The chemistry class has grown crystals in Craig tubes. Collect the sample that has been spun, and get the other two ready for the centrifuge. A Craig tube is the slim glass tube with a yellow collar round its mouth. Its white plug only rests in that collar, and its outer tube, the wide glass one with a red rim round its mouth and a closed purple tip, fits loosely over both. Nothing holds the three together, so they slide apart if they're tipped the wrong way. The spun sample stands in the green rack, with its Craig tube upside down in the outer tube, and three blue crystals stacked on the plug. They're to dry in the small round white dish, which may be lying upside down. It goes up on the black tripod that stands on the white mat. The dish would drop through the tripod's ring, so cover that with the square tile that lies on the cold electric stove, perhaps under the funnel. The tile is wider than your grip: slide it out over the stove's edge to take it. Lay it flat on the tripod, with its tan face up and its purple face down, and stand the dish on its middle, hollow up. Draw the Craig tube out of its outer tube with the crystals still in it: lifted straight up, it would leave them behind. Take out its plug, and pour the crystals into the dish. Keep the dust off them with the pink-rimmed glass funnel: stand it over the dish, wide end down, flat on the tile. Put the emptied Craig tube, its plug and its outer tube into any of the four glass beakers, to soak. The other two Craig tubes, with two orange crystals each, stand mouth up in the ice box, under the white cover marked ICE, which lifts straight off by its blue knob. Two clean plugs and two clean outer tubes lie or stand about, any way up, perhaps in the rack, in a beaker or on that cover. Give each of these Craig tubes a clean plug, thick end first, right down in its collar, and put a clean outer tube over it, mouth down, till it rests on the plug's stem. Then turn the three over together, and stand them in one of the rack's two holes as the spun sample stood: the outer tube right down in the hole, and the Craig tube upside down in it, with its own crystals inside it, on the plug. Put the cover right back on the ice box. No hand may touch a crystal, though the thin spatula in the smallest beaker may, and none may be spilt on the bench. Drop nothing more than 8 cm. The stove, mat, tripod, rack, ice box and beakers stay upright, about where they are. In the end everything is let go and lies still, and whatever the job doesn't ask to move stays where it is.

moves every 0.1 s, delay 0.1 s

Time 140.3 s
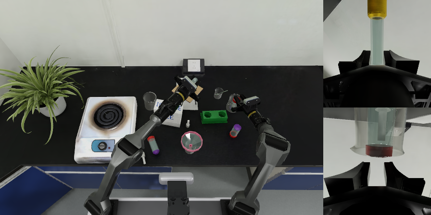C555 R609718423472513595404504471023 L544678419562503578430457557022

R492503500501496499500 L497444484514501498490
R492503499500496499500 L498444484514502497490
R492503500501497499500 L498444484514502497490
R492503500501497500500 L498444484514502497490
R492503500500496499500 L497444484515501498490
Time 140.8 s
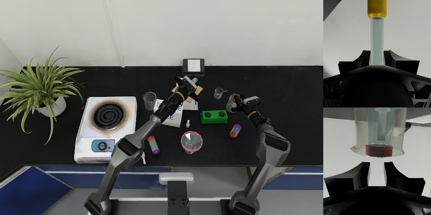C555 R609718423472513595404504471023 L544678419562503578430457557022

R492503500500496499500 L497443484514501497490
R492503499500497500500 L497444485515501498490
R492503500501497499500 L497444484514502497490
R492503500501497499500 L498444484514502497490
R492503500501497500500 L498444484514502497490
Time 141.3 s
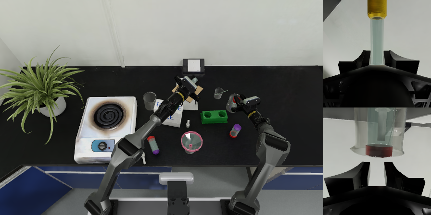C555 R609718423472513595404504471023 L544678419562503578430457557022

R492503500501497499500 L497444484515501497490
R492503499500496499500 L497444484514501497490
R492503499500496499500 L497444484515501498490
R492503499500496499500 L498444484514502497490
R492503500501497499500 L498444484514502497490
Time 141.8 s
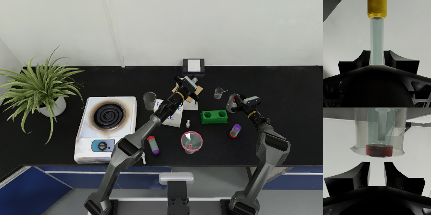C555 R609718423472513595404504471023 L544678419562503578430456557022

R492503500501497499500 L498444484514502497490
R492503500500496500500 L497444484515501497490
R492503500500496499500 L497444484514501497490
R492503500501497500500 L497444484515501498490
R492503500501497499500 L498444484514502497490
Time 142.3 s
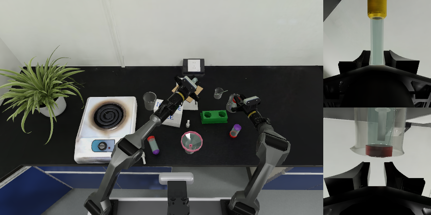C555 R609718423472513595404504471023 L544678419562503578430456557022

R492503500501497499500 L498444484514502497490
R492503500501496499500 L498444484514502497490
R492503499500496499500 L497444484515501498490
R492503499500497499500 L497444484514501497490
R492503500501497500500 L497444484514501498490
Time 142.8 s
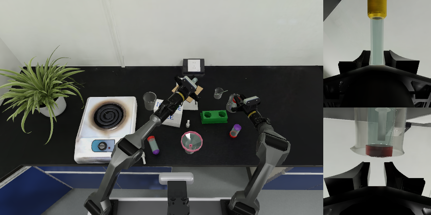C555 R609718423472513595404504471023 L544678419562503578430456557022

R492503500501496499500 L498444484514502497490
R492503500500496499500 L498444484514502497490
R492503499500497499500 L498444484514502497490
R492502500501497500500 L497444484515501497490
R492503500501496499500 L497444485514501497490
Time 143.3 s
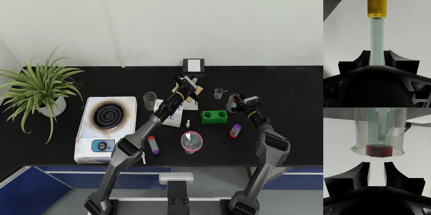C555 R609718423472513595404504471023 L544678419562503578430457557022

R492503500500496499500 L497444484515501498490
R492503500500497500500 L498444484514502497490
R492502500501497500500 L498444484514502497490
R492490500500497499500 L495438485514500497490
R493478500500497499500 L491432485514498498490
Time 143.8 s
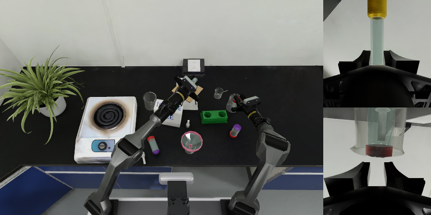C555 R609718423472513595404504471023 L544678419562503578430457557022

R489476497498501506500 L476440491508498503490
R485477495496505512500 L462451496501498507490
R481484492494509518523 L444462501494499508490
R479491490493511522523 L428471509492500509490
R478493489493512523511 L422479511490501506490
